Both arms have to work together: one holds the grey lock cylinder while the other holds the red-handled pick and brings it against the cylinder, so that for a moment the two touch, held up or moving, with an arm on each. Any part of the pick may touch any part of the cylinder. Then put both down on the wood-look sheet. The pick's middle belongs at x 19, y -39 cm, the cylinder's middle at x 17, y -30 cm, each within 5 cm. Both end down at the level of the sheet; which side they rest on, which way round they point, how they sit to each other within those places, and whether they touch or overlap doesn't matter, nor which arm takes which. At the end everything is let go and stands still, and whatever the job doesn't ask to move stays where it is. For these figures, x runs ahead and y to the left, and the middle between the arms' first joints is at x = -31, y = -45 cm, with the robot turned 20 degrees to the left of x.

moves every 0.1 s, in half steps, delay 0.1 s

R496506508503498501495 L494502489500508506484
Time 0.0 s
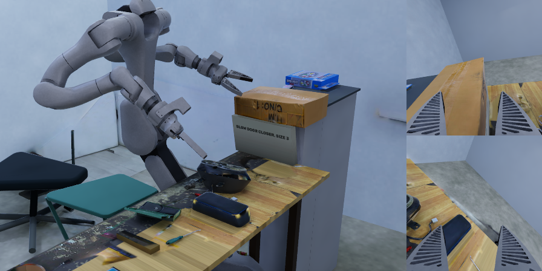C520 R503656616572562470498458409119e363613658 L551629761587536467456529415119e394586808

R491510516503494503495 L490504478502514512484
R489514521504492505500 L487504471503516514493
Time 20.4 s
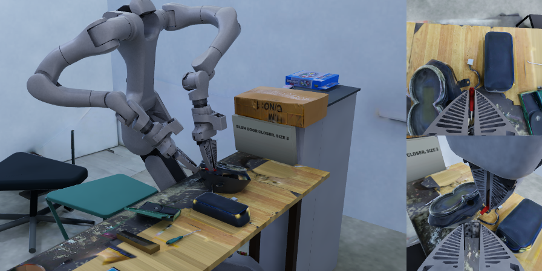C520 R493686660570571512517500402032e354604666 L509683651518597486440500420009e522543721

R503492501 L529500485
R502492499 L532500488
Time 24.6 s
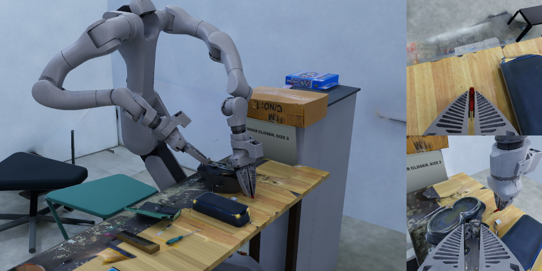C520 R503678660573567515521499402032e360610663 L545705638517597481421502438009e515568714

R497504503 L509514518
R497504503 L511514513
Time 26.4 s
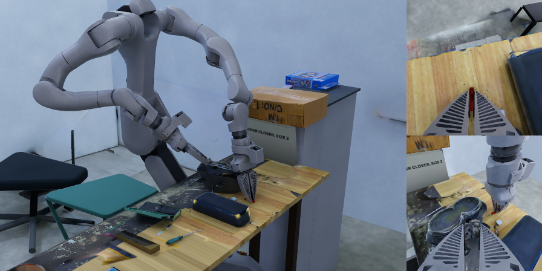C520 R503678661573567516522499403032e360611662 L546710640518597483422504438009e513572714

hold
L501500502502500499516
L501500502502498499516
L500500500500500500513
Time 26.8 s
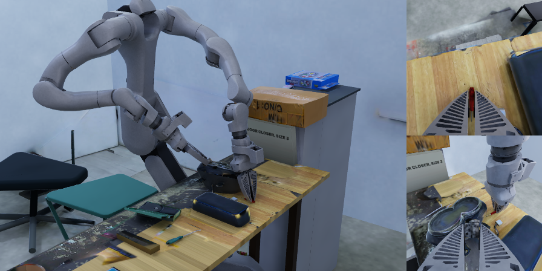C520 R503678661573567516522499403032e360611662 L547710641519597484422505438021e513572714

hold
hold
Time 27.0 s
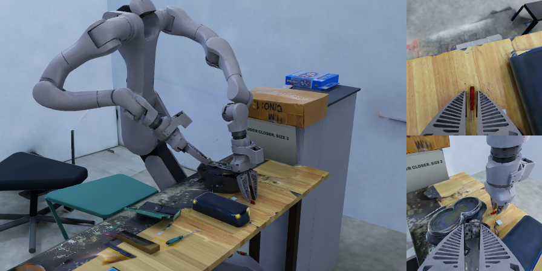C520 R503678661573567516522499403032e360611662 L546710641518597484422504438022e513572714

hold
hold
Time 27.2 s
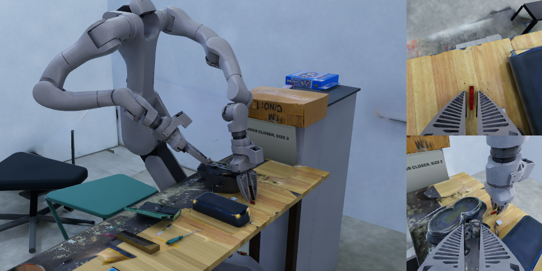C520 R503678661573567516522499403032e360611662 L546710641518597484422504438022e513572714

L501486497
L501474497
L501468497
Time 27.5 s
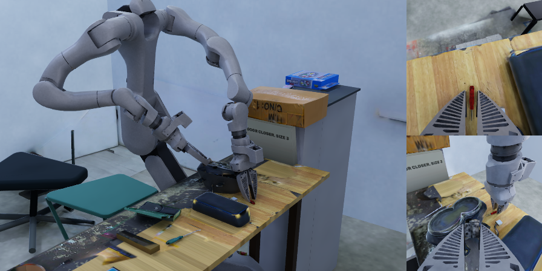C520 R503678661573567516522499403032e360611662 L546708641518597484421504438022e514571715

L504476499
R504500501 L504476501497500499500e527490526
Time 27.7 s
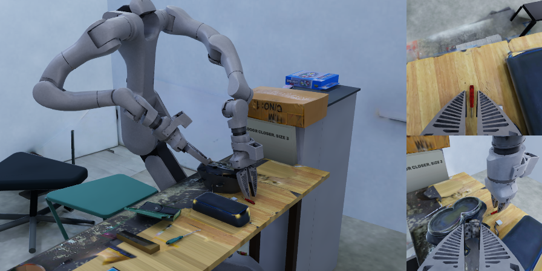C520 R503678661573567516522499403032e360611662 L546706641518597484421504439022e517569716

R509500501 L503472501e533490531
R511500502 L507472506498500501500
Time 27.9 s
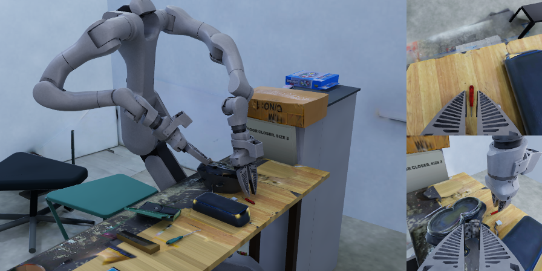C520 R504678661573567516522499403032e361611662 L546703641518597483421504439022e519568719

R510500503 L507478506
R513500502 L510478509
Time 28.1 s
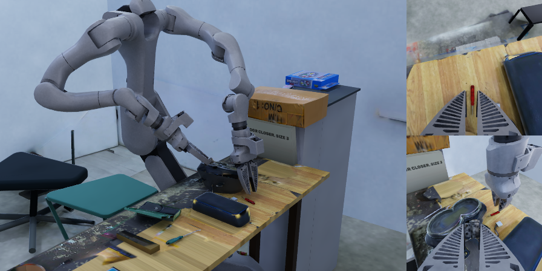C520 R505678661573567516523499403032e362612662 L547701641518597482421504439022e521567721

R520500501 L507478514498500501500
R523500500 L508474516
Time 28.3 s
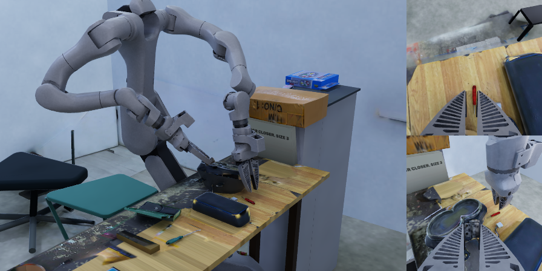C520 R507678661573567517523500403032e364614661 L547699642518597482421503439022e523566723

R519500499 L510478511
R522500501 L512482510
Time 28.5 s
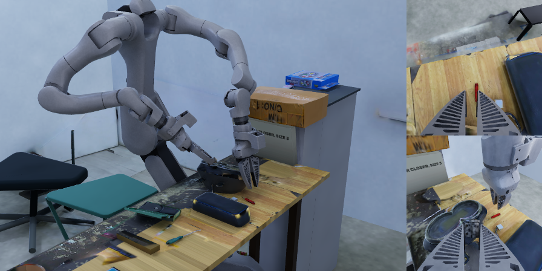C520 R509678661573567517523500403032e366616661 L548697644518597482421503439022e525564725

R527500503 L511484513
R530498502 L514484514498500501500
